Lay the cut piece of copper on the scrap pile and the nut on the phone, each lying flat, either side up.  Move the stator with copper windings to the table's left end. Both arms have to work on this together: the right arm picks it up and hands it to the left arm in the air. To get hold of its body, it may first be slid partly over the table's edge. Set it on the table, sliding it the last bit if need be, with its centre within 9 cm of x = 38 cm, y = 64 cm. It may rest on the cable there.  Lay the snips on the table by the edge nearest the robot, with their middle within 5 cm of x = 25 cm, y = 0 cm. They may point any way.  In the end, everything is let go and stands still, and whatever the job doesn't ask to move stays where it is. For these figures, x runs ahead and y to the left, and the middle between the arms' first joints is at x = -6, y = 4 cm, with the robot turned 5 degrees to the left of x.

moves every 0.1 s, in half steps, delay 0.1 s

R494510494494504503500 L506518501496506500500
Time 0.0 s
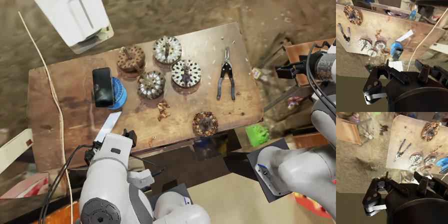C581 R598690322482590540408500460088e643641180 L454684261483587546408503461088e524643127

R487520490486508504500 L512538503493514500500
R472542477470516508500 L525574505485528503491
R457560466455524513500 L537604508478540501491
R442576457442530517492 L547630511474552501484
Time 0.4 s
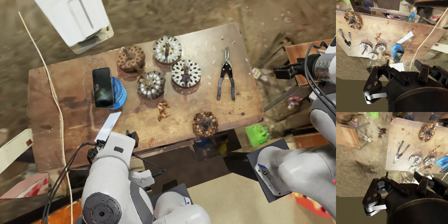C581 R597693320481592535407495465088e642639182 L456691261486589543406500467082e522642128

R434584455434534517492 L551646516471558502492
R429586454429536519490 L551652520470560503485
R427586458427538518500 L550656522470562503493
R427584458426538520494 L550656522469562505486
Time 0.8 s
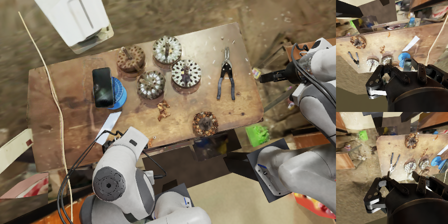C581 R588707312475596510404477485077e640631191 L464712261495595531400497494066e514636132

R429584459426538520500 L548658521469564505493
R430584457426538520494 L546658520467564504486
R430582457423540520500 L546660520467564504492
R429582459423540520493 L542662520466562503486
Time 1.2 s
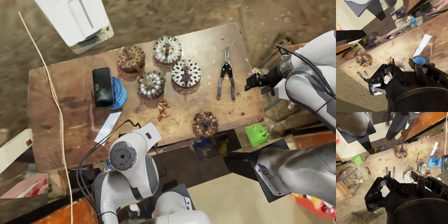C581 R578721304465592483407466513071e636622206 L472734262501599516403497525051e503625146

R431582460423540520500 L539664520465562505492
R430582462425538521493 L529652522472550505491
R429584463425538521500 L521640524478540506500
R431584464425538521493 L513628526486526504500
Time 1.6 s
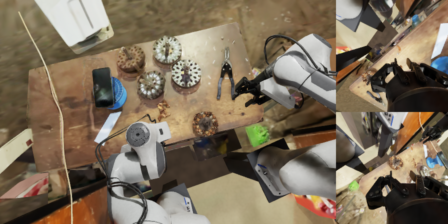C581 R568734296449577462417466544063e630616226 L480757262502600501414502551038e495616173

R430586466425536521500 L509620524492514502500
R430590469427536522493 L507604520496508500500
R431592471427536522500 L503592518
R437590477435534520494 L499562518
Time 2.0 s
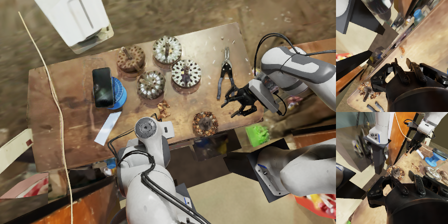C581 R558746288433554450431479570056e619616249 L482773263502600496418504557036e495616198

R444584481441530519500 L497536517
R455566490454522515500 L499514518
R463550497466516515500 L502502517
R472528505480510511500 L504498516
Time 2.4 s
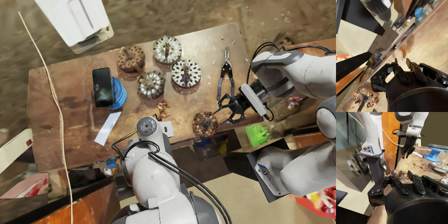C581 R551758283421534448444497583051e607623270 L482780264501600494418505557036e497618209

R478510510489506507500 L505498515
R486496513496504507500 L506498510
R487488514499502506500 L503500506
R488486512499502506500
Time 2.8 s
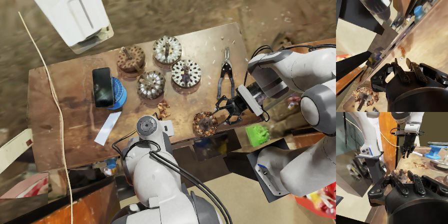C581 R549762283420530448446501584051e602628278 L482779265502600495418504558036e497618209

R490486510499502506500
R492490507
R495494504
hold
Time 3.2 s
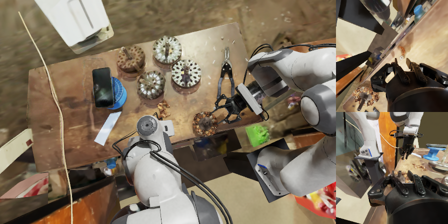C581 R548760284419528449446500584051e603628278 L482779266502600496419504558036e497618209

hold
hold
hold
hold
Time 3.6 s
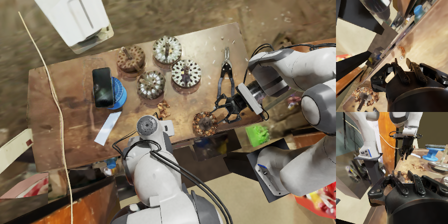C581 R548760284418527449447500585051e603628278 L482779266501600496419504558036e497618210

hold
L499506502
L496510502
L496512502
L495516501
L494518503
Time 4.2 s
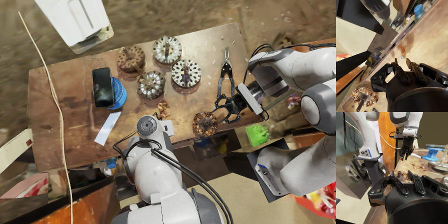C581 R548760284419527449447500585051e603628278 L482780266502600496418504558036e497619211

L494516503
L495514501
L493512500
L493510500
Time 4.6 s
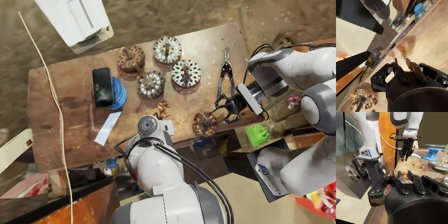C581 R548760284419527449447500585051e603628278 L482783266501600496419504558036e498620214

L493510500
L493510500
L494510499
L500500500
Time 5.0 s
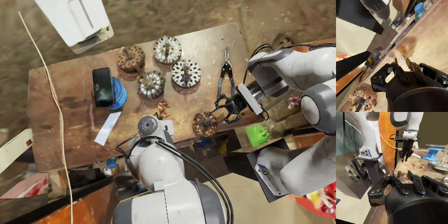C581 R548760284419527449447500585051e603628278 L482784266501600496419504558036e498620216

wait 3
L496500495
L494498490
L494498490
L494498490
L494498490500500500464
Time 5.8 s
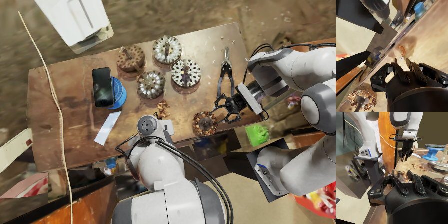C581 R548760284419527449447500585051e603628278 L482784267502600496419504558036e498620216

L494498490500500500464
L494500490500500500466
L500500488498502499476
L502500489498502499486
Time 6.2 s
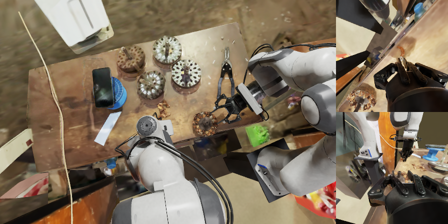C581 R548760284419527449447500585051e603628278 L481783267501600497418503558013e498620216

L502500489498500499488
L502500489498500499488
L502500489498500499488
L502500489
L502500489
L502500489
L502500489
L498478492
L497458494
L493414500
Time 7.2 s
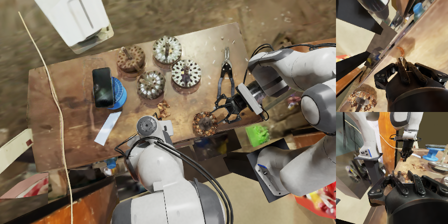C581 R548760284419527449447500585051e603628278 L480783266500600496419503559012e498620214

L496374511
L490340524502494497490
L484322535505494496490
L463322548505494496490
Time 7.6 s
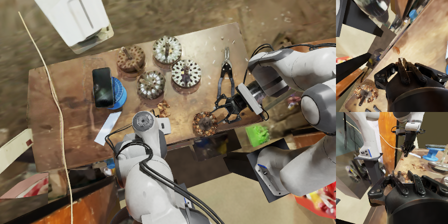C581 R548760284419527449447500585051e603628278 L478770268500600494420504560012e495616200

L443330555504492498490
L423352569503494499490
L407372580
L395402594
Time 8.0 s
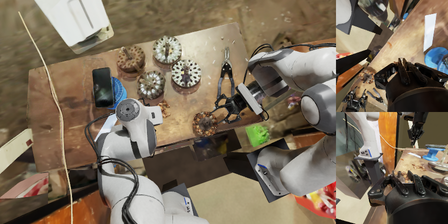C581 R548760284419527449447500585051e603628278 L470747276502600497419503558012e492615183

L387426603
R493510496 L381450613493500500490
R485522494 L379468621491498499490
R480530491 L377480628491500499490
